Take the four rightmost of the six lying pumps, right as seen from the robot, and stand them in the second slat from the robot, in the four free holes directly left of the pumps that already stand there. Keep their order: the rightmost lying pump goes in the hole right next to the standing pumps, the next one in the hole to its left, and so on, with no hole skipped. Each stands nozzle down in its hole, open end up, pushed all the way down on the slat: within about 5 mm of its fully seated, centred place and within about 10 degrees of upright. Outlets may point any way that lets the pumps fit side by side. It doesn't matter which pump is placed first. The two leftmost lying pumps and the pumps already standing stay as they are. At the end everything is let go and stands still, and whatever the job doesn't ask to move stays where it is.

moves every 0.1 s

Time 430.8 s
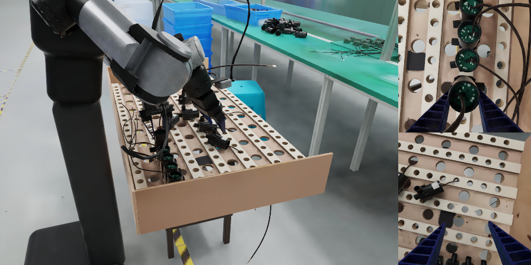C529 R518627480542587526553500415073e482551402 L468645494517591461408501462044e418584571

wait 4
R500502506501504501500 L500504500
R499503512501507502500 L500508501
R501505521502513504500 L499511501
R502506527503519505500 L499511501
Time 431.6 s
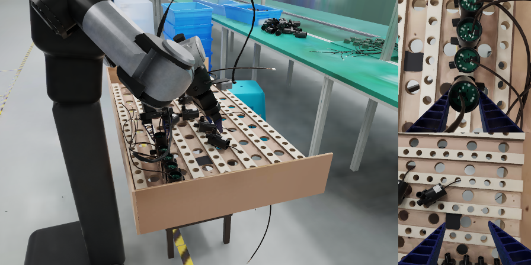C529 R517629485541588522542503409073e483556408 L468648494517591461407501462044e418584571

R502507530504522506500 L499512501
R502508530504523507500 L500513500
R503509529503524507500 L500511500
R503510529503524507500e496519543 L500508500
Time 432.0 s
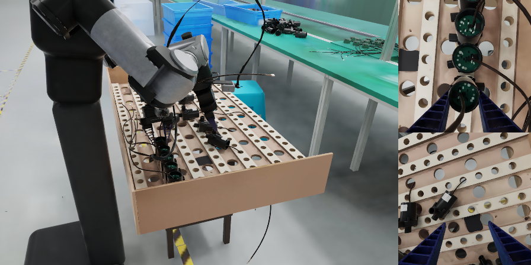C529 R517634499537592512503512401073e484566427 L468653495517591461407501462044e417584571

R503511529504523507500e494516542 L500505500
R502513528504524507500 L499502499
R503514527503524507500 L500500499500500500521
R503515527503524507500 L500500499500500500521
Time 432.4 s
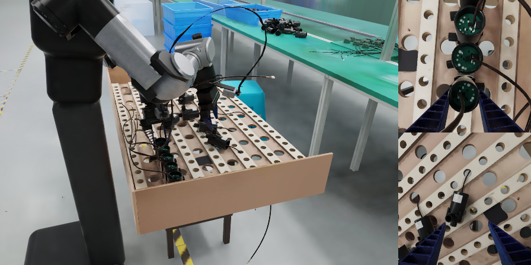C529 R517640511529595506466516407073e481570444 L468654494517591461407501462054e416584571

R504516522503522506500 L500499500500500500518
R503517518503519506500 L499498501
R503514510501512504500 L498490505500500500507
R504511505500506501500 L496482509500500500506
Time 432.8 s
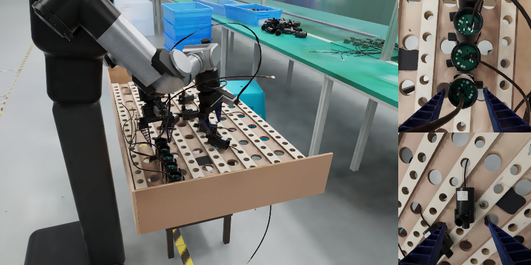C529 R517647518523597503445515418073e479570455 L467651496517591461407501463068e416584573

R504506502500503500500e506494502 L496473522495495505500
R502501501e509493498 L495467534491490510500
R504498498 L502471548490486511500
R502499499 L503475549488484513500
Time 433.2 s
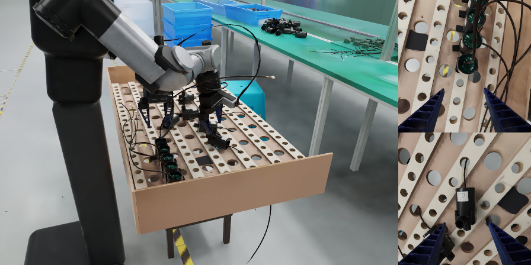C529 R518648518523597502444515419073e481569455 L465639510509586450415480451070e411578585

R502499500 L508479553488484513500
R502499500 L511481553488484513500e486483522
R502499500e507494497 L517481552488483514500e494487515
Re507494496 L521480550488484514500
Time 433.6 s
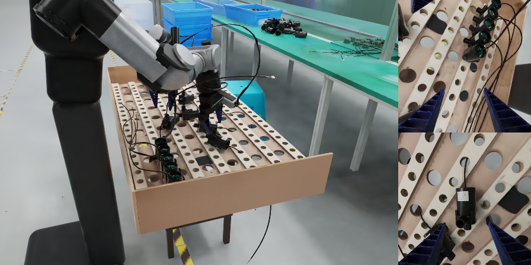C529 R518648518523597502444515419073e482568455 L469630530504576436435453440070e408571594

R502499499 L533478539489484514500
L543476527488484514500
L543478504489486512500
L539484490491487511500
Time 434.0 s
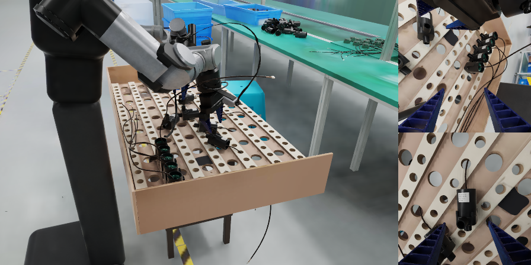C529 R518648518523597502444515419073e483567455 L485622536505566425460432438070e419568594

L526489484493493507500
Re507494497 L515495489497497503500
Re506494498 L506497494
L503498498
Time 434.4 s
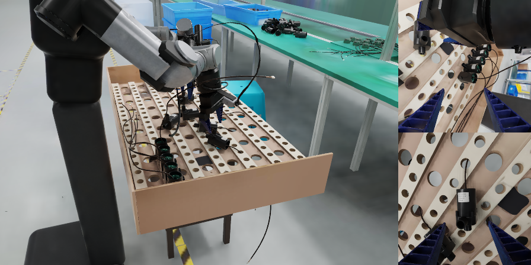C529 R518648518523597502444515419073e484566454 L490619532505563422466428440070e425569591

hold
hold
hold
hold
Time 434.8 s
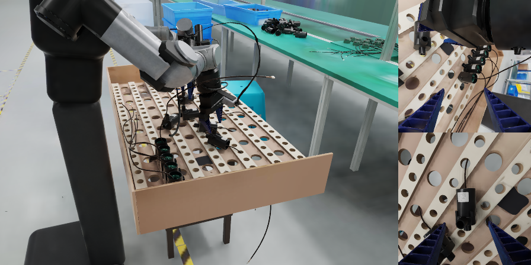C529 R518648518523597502444515419073e484566454 L491619532506563422466428439070e425569591

hold
hold
R502508500
R504516500
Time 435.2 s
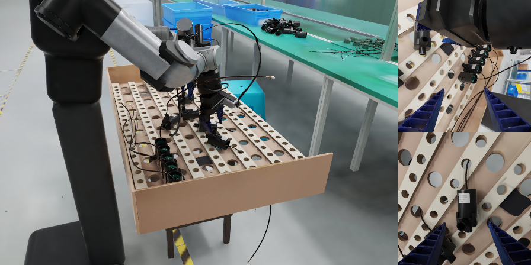C529 R519649518523597503444516419073e483566455 L491619532506563422466428439070e425569591

R505527499498499499500
R507535499497499499500
R506530498
R506522497
